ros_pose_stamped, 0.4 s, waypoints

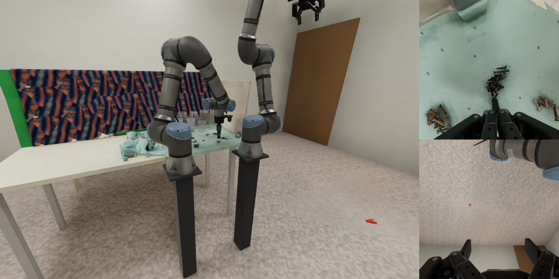R -46 -485 715, 9 -47 -88, 99 11 5, 88. L 332 -180 15, 0 -1 -100, -89 46 -1, 0. Camera -757 422 445, 85 -41 -34, -43 -90 0
right_pose: {position: {x: -0.0460, y: -0.4853, z: 0.7153}, orientation: {x: 0.652, y: 0.716, z: -0.149, w: 0.198}}
right_gripper: {position: 0.0876}
left_pose: {position: {x: 0.3318, y: -0.1805, z: 0.0145}, orientation: {x: 0.518, y: -0.855, z: 0.004, w: 0.001}}
left_gripper: {position: 0.0000}

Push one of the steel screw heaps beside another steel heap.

right_pose: {position: {x: -0.0461, y: -0.4853, z: 0.7153}, orientation: {x: 0.653, y: 0.716, z: -0.149, w: 0.198}}
left_pose: {position: {x: 0.3248, y: -0.1922, z: 0.0139}, orientation: {x: 0.518, y: -0.856, z: 0.003, w: 0.001}}
left_gripper: {position: 0.0002}
